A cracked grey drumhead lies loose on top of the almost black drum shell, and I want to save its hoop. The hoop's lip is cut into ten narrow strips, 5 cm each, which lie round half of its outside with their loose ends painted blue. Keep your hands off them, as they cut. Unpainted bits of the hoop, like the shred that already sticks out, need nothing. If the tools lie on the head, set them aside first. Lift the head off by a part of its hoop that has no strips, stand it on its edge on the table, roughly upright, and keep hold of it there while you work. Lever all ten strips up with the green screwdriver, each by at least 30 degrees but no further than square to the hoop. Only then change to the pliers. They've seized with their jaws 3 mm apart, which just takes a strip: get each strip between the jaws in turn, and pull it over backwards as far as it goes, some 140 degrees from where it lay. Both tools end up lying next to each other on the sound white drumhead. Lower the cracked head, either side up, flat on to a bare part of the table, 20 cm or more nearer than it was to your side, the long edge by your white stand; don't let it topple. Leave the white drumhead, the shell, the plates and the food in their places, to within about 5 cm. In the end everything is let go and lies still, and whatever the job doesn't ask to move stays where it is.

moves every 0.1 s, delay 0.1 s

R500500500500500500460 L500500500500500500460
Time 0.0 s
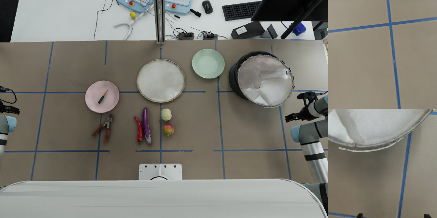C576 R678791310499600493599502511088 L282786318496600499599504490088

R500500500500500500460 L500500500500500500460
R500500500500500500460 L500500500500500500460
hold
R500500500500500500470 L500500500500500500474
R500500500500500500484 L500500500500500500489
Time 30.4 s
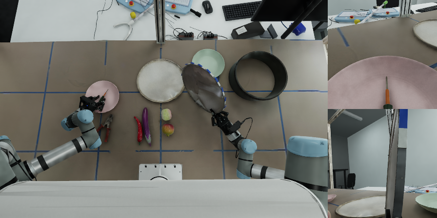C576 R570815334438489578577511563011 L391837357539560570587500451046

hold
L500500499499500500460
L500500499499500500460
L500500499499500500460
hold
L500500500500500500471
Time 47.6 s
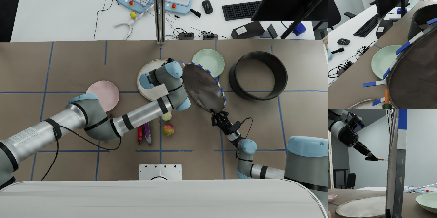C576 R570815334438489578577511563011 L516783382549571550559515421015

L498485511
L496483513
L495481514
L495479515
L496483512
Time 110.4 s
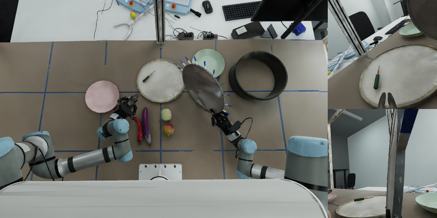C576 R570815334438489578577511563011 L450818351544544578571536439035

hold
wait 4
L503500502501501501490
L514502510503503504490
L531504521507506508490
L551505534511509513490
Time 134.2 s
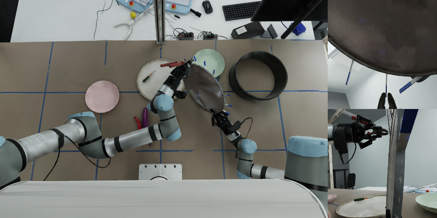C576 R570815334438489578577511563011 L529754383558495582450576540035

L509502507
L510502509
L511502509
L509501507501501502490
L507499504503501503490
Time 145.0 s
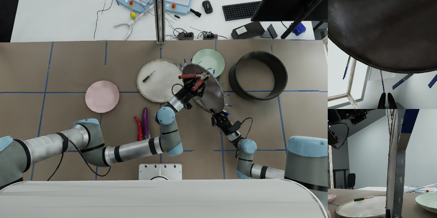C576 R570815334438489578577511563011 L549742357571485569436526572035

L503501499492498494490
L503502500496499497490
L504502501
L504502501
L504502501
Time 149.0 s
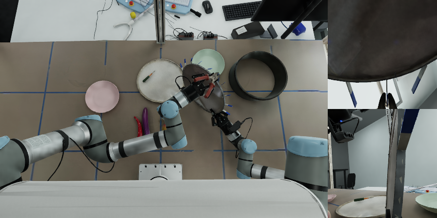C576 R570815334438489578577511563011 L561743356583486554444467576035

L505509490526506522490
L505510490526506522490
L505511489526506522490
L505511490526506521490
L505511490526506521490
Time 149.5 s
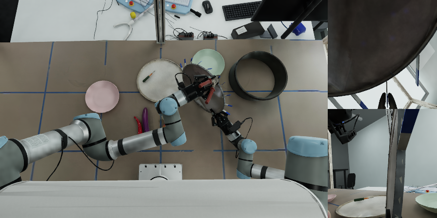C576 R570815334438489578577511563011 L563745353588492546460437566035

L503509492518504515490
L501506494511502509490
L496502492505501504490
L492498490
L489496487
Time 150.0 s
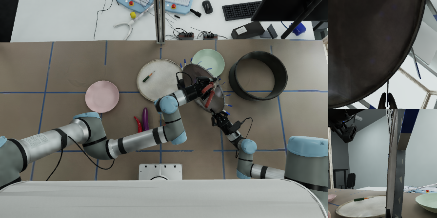C576 R570815334438489578577511563011 L564747351591497542472421555035

L487497485
L487498485
L490499488
L494500489494499496490
L497500491488497491490
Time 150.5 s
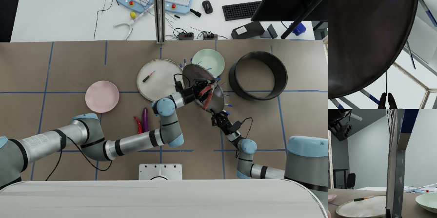C576 R570815334438489578577511563011 L561746347591497541472421555035

L499501491483496486490
L501500491479495483490
L501501491477495481490
L502501491476495481490
L502501491476495480490
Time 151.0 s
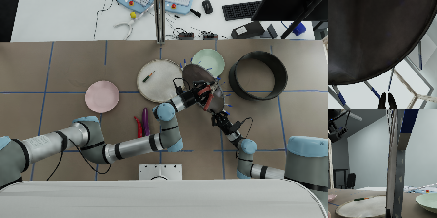C576 R570815334438489578577511563011 L561745345588492546460436566035

L502501491475495480490
L501501491475495480490
L501501491476495480490
L501501493481496485490
L501501493482496485490
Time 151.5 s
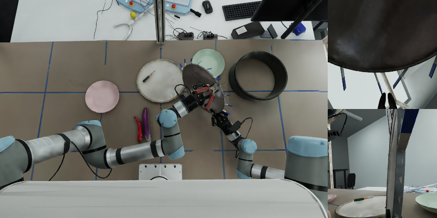C576 R570815334438489578577511563011 L561745343583486554445464576035

L501501494483496486490
L502500494485497487490
L502500496489498490490
L503501498493499494490
L503501499496499497490
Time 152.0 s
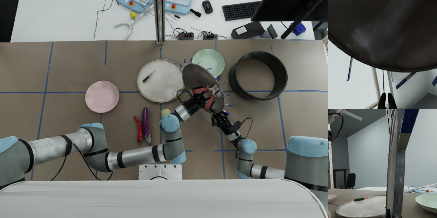C576 R570815334438489578577511563011 L562745342579484559439485578035

L504502500
L504502500
L504502501
L504502501
L504501501
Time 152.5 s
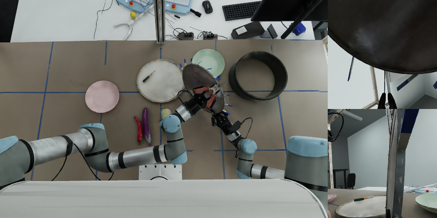C576 R570815334438489578577511563011 L562745342579484560438488578035

L503501501
L503501502
L503501502
L503501502
L502501502
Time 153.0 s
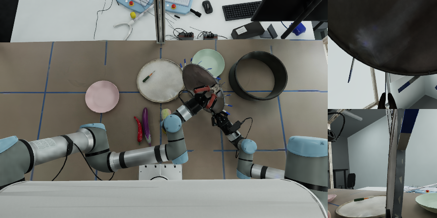C576 R570815334438489578577511563011 L563745342579484560438488578035

hold
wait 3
L501500500
L501500501
L503501503
L504501504
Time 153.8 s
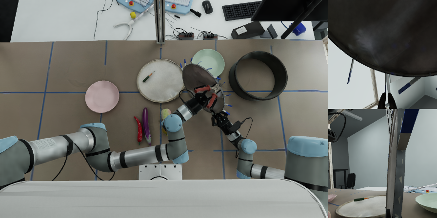C576 R570815334438489578577511563011 L564746343579484560438488578035

L507502506
L509502507
L511502508
L511502509
L509502506501501502490
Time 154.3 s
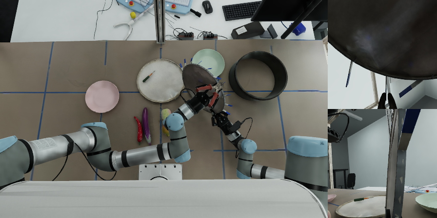C576 R570815334438489578577511563011 L566746344579484560438488578035

L507501503503502503490
L506502498509503508490
L506502495515504513490
L507503492520505516490
L507504491523505519490
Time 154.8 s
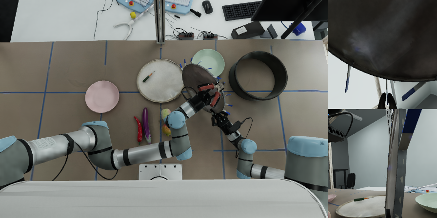C576 R570815334438489578577511563011 L568747346580485558440482578035

L507505490525505520490
L506506490526505521490
L506507490526505521490
L505507490526506521490
L505507490526506521490
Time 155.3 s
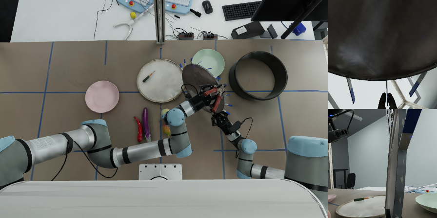C576 R570815334438489578577511563011 L571748343586489549453449572035

L505508490526506521490
L505509491526506521490
L504510491526506521490
L504511492526506521490
L503513492526505522490
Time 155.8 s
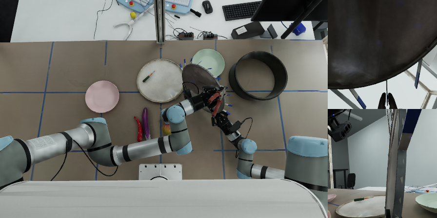C576 R570815334438489578577511563011 L572750340590496542469425559035

L502514493526505522490
L502514494526505522490
L500511495519504515490
L499507496511503509490
L495503493505501504490
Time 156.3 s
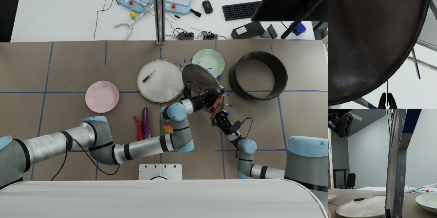C576 R570815334438489578577511563011 L573754338593506537492407536035

L492500490
L489498487
L488499485
L488499485
L490500487
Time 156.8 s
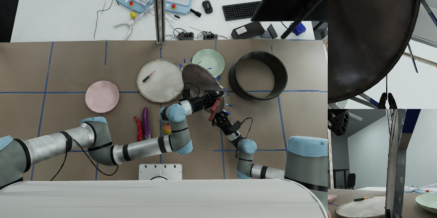C576 R570815333438489578577511563011 L571754335593507537494406533035

L493501489494499496490
L496501490488498490490
L498502491481496485490
L500502491477495482490
L500502491475495480490
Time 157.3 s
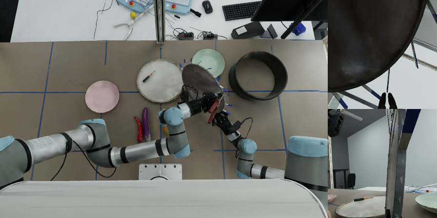C576 R570815334438489578577511563011 L570753332592504538487409540035

L500503491474495479490
L500503492474495479490
L500503492474495478490
L500503492474494478490
L500503492474494479490
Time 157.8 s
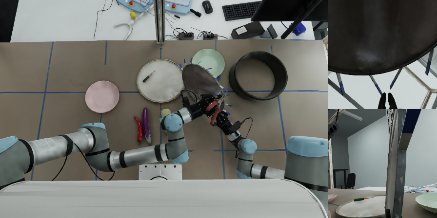C576 R570815334438489578577511563011 L570753330590494543466428561035

L500504493480496484490
L500505494480496485490
L500505494481496485490
L500505495483497487490
L500504497488497490490
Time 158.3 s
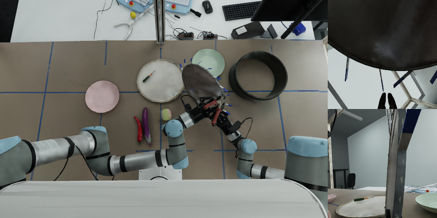C576 R570815334438489578577511563011 L570753329586489549453449572035

L501504498492498494490
L501504500496499497490
L502504500
L503503501
L504502501
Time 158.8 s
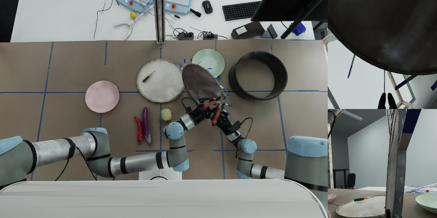C576 R570815334438489578577511563011 L571754329584487552447461575035

L504501501
L503501501
L503501502
L503501502
L503501503
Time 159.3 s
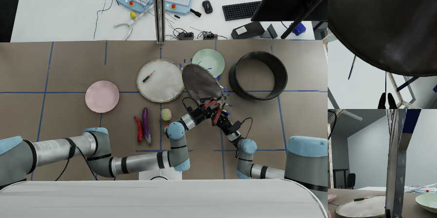C576 R570815334438489578577511563011 L572754329584487552447461575035

L503500502
L502500502
hold
hold
hold
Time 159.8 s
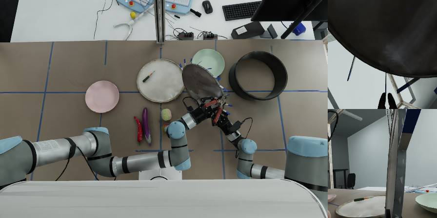C576 R570815334438489578577511563011 L573755330584487552447461575035

hold
L501501501
L503501503
L504501504
L506501505
L507502506
L509502507
L510502508
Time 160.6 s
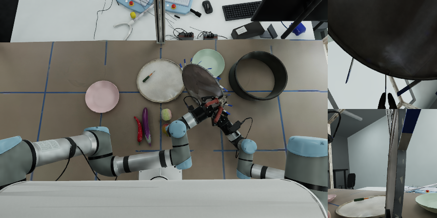C576 R570815334438489578577511563011 L574755331584487552447461575035

L511502509
L509502507501501502490
L507502504503501503490
L506503499509502508490
L506504495514503512490
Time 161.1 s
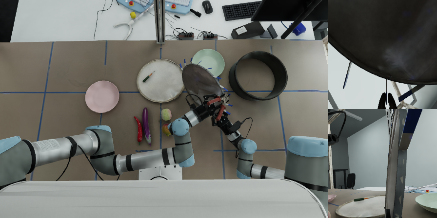C576 R570815334438489578577511563011 L577756333585487552448460575035

L505506493519504516490
L505507492521505518490
L505508492523505519490
L505508492524505520490
L504509492524505520490
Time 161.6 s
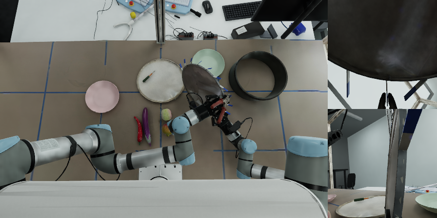C576 R570815334438489578577511563011 L578757331588492546459439568035

L504509492524505520490
L503510492524505520490
L503511493524506520490
L502511493524506520490
L502512494524506520490
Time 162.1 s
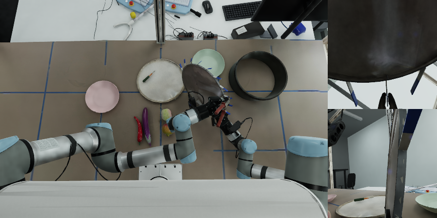C576 R570815333438489578577511563011 L580760329591500540477417551035

L501512495525505520490
L501513495525505520490
L500514496525505520490
L500514496524505520490
L499515497524506520490
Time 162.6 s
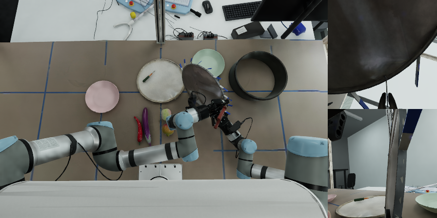C576 R570815333438489578577511563011 L580763327593509536498404529035

L498515498524506520490
L498511498517504515490
L497507498510502509490
L494503494505501505490
L491501490
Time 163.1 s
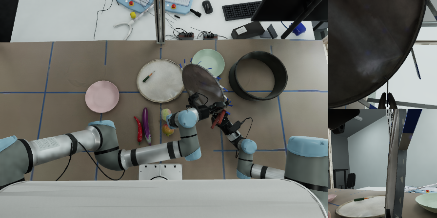C576 R570815333438489578577511563011 L580767327592518535516402508035

L489499486
L488500484
L487500484
L489500487
L492502489494500494490
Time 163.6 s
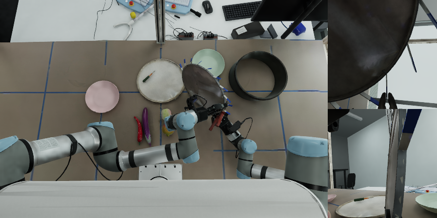C576 R570815334438489578577511563011 L577766324592519535517402507035

L495503491487499489490
L497504491481499483490
L499505492478498480490
L499505492476498478490
L499505492475498478490
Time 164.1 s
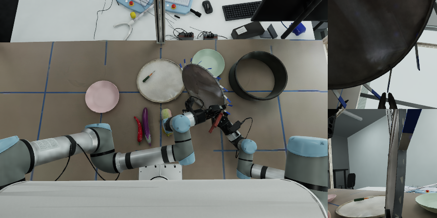C576 R570815334438489578577511563011 L576766321593512534505402520035

L499505492474498477490
L499505492474499477490
L499505492474499477490
L498506492474499477490
L498507494480499483490
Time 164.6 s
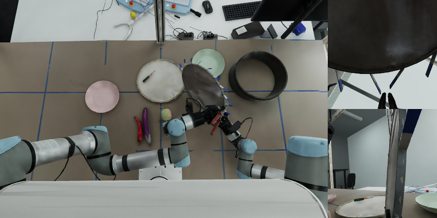C576 R570815334438489578577511563011 L576766319594499534484411543035

L498507494481499483490
L498507495482499484490
L498506495484499486490
L499506497488499490490
L500505498492499494490
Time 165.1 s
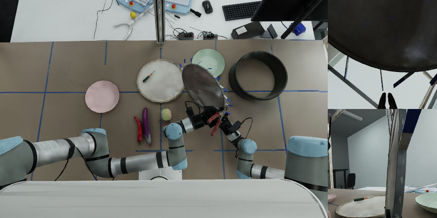C576 R570815334438489578577511563011 L576767318592488537466428561035

L501505499495499497490
L502505500
L502504501
L503502501
L504501501
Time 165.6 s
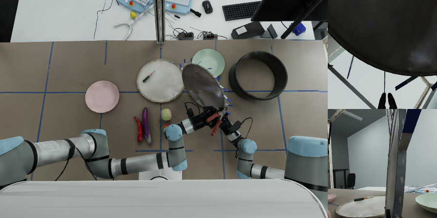C576 R570815334438489578577511563011 L576769318591486538463433564035

L504501501
L504501502
L503501502
L503501502
L503501502
